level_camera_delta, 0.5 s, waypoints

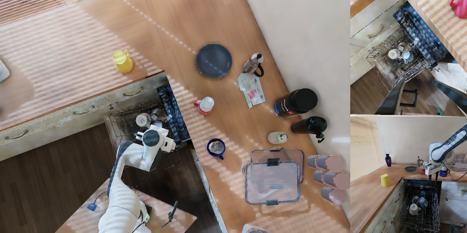R -101 1273 25, 0 100 -3, 95 -1 -31, 78. Camera 1333, 0 99 13, 100 0 0

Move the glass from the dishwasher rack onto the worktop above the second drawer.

R468592584467427473500
